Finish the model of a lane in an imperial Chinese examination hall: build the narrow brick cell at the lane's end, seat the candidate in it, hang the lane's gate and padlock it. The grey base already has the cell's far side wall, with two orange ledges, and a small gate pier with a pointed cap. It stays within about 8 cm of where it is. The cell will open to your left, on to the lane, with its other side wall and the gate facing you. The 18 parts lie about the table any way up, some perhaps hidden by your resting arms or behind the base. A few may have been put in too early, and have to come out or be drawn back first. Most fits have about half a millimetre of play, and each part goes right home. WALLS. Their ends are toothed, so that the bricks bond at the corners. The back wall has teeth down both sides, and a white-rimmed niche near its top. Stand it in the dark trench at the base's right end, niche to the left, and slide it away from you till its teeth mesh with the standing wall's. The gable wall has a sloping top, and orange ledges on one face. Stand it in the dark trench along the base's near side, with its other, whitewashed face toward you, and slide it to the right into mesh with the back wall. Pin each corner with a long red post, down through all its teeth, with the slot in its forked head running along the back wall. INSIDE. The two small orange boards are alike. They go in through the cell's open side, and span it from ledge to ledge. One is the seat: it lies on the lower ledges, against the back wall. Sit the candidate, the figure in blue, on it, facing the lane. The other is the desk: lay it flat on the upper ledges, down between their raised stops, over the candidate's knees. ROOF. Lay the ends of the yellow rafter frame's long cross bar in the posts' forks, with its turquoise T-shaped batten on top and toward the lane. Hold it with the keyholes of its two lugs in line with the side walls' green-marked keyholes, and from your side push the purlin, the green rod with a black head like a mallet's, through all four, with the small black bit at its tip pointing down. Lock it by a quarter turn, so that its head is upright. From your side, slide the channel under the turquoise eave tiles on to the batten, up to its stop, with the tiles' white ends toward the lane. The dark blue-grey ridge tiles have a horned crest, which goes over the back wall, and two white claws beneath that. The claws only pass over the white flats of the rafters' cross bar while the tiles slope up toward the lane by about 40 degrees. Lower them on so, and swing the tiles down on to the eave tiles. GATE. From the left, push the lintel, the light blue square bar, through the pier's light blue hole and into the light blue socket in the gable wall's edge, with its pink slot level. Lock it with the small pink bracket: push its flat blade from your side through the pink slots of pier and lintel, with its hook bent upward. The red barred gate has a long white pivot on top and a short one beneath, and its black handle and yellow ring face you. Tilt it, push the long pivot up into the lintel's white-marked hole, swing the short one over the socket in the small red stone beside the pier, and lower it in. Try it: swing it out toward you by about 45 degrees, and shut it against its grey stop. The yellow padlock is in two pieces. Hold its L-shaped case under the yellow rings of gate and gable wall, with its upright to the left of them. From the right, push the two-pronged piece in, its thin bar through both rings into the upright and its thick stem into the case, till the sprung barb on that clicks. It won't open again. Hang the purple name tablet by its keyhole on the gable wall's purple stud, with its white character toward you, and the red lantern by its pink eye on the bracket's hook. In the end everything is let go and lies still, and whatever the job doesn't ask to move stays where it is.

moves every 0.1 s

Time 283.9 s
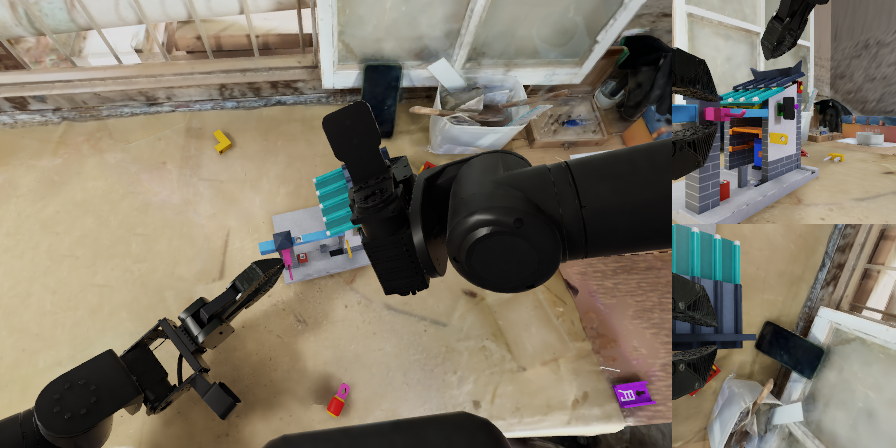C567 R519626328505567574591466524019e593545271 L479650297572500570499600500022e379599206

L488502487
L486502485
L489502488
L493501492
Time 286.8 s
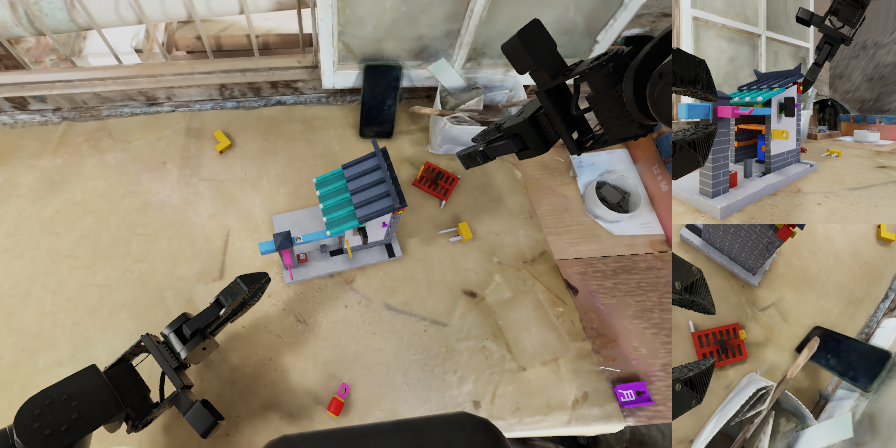C567 R559643347463587533570503572042e622571261 L474650292572501570499600500022e379594202

R514562511500489502500
R507560508500489500500
R499549505500489499500e496526509
R496541502500490499500e494524509
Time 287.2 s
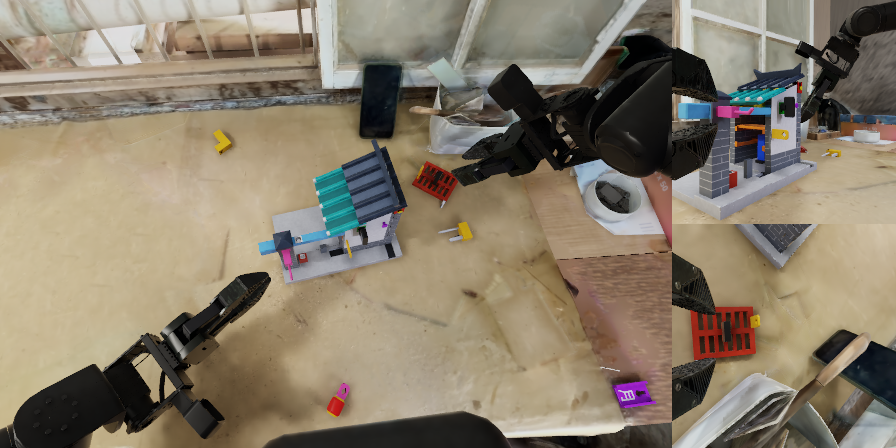C567 R561663351458586528557501582042e622580263 L474650292572501570499600500022e379594202

R492527501500494500500
R496519499499496499500
R497507500
R500503499
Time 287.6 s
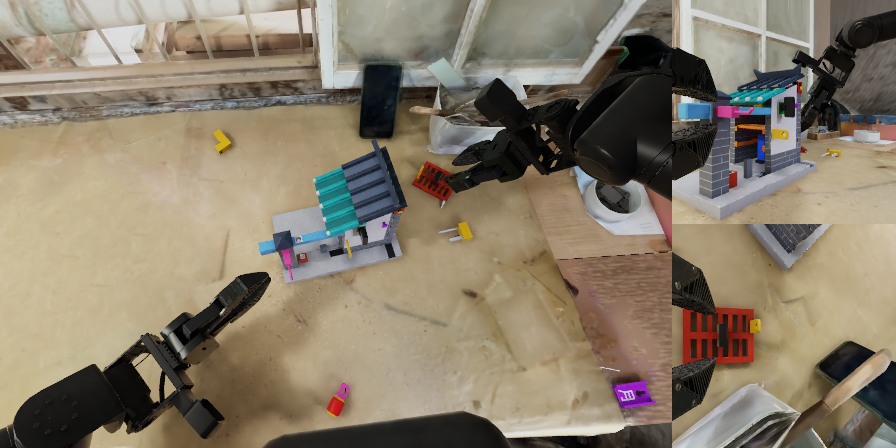C567 R559669351457587526553501585042e621583265 L474650292572501570499600500022e379594202

hold
hold
R498506501
R496512502
R494516503
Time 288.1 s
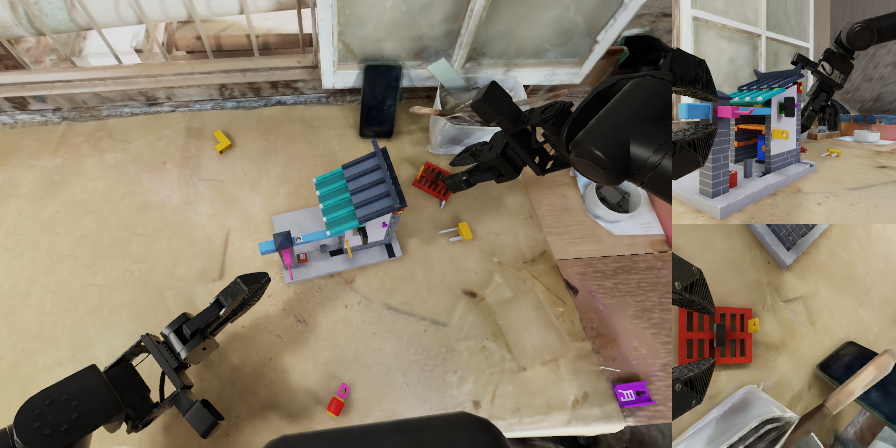C567 R558671352457587526553501585042e620584266 L474650292572501570499600500022e379594202

R493518503
R493516503
R494514502
R496510502
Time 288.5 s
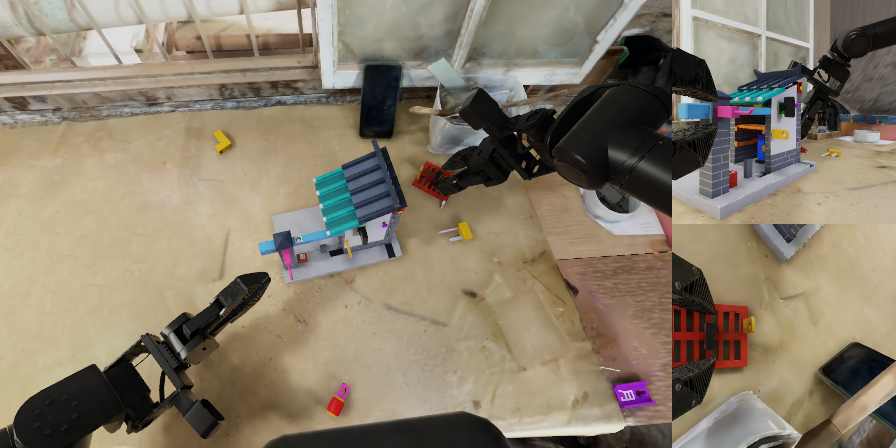C567 R556676353457587526552501585042e618586268 L474650292572501570499600500022e379594202

R497508501
R499504501500501500468
R500502500500501500468
R500501500500500500475
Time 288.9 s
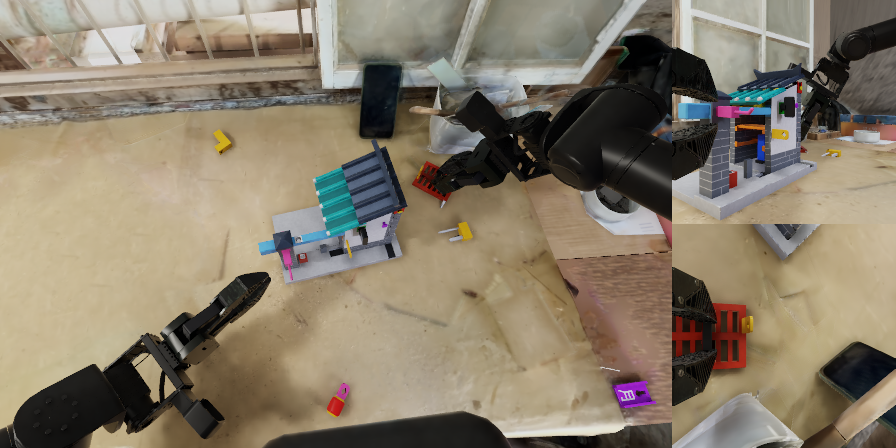C567 R555678353457587526553501585026e617587269 L474650292572501570499600500022e379594202

R500501500500500500486
R500500500500500500486
R500500500500500500486
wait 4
R500495500
R500490500
R499482500
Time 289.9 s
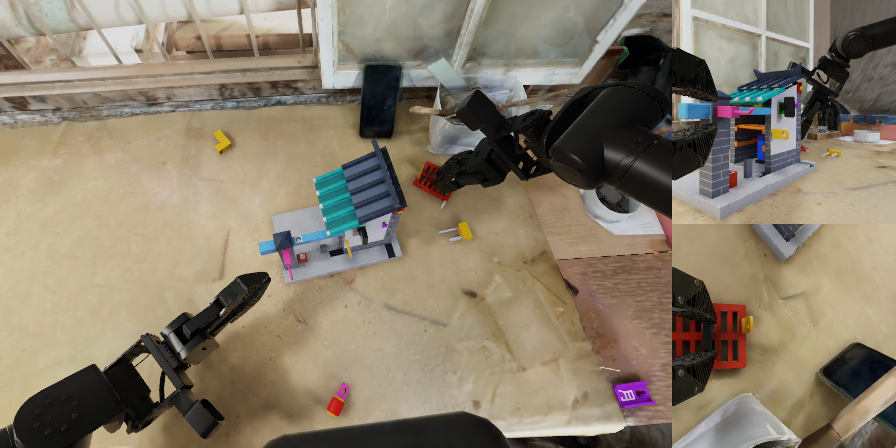C567 R555676353458587525553501585026e617586269 L474650292572501570499600500022e379594202

R498478501501498500490
R496479496503489500490
R496482490505481499490
R510487475505474499490
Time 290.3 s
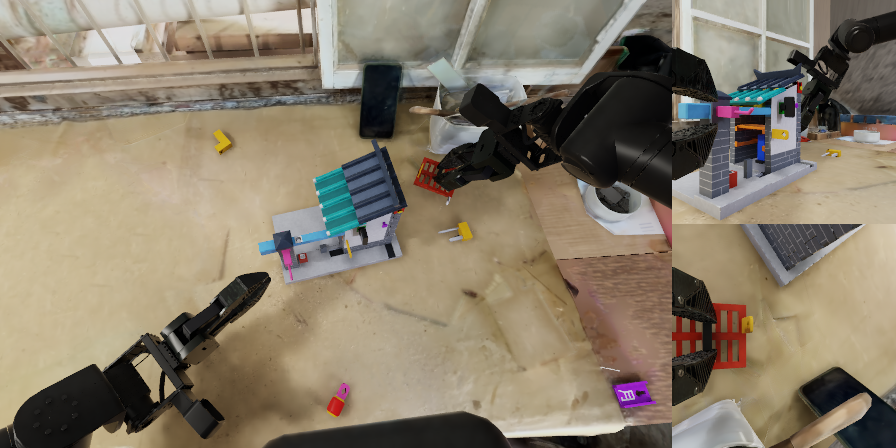C567 R554669349453586520534497594026e620584266 L474650292572501570499600500022e379594202

R522488464504469501490
R542493461499472502490e524510471
R553496463494474503490e516514479
R559501468491478503490
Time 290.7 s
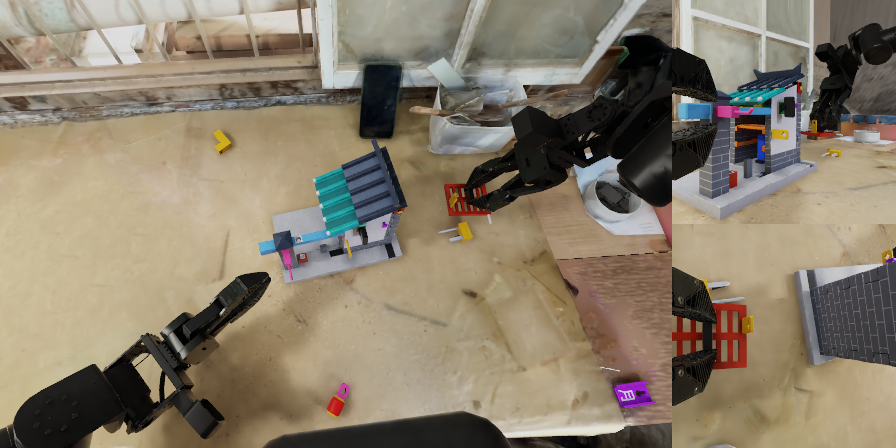C567 R569665333446584495491501600026e627586258 L474650292572501570499600500022e379594202

R562505471490481502490
R553507473493484500490
R544511473497487499490
R528512473503489498490
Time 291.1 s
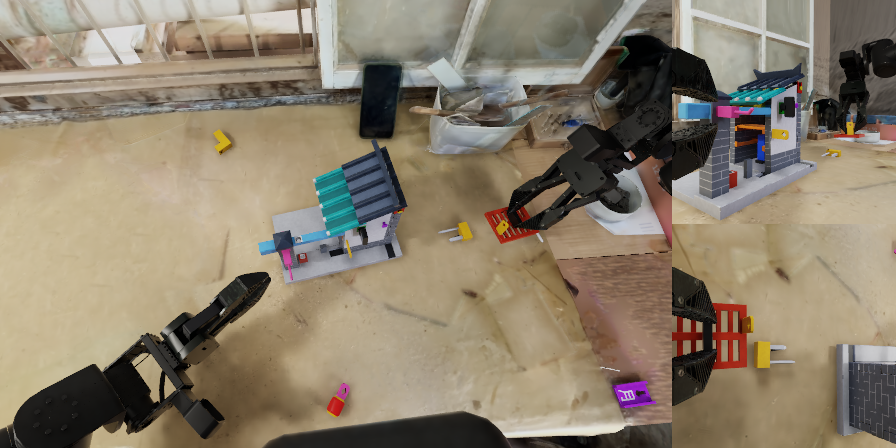C567 R588668322450583477468507594026e628590257 L474650292572501570499600500022e379594202

R520513475507492497490
R508509481506495498490
R503506488505497498490
R500502495503498499490
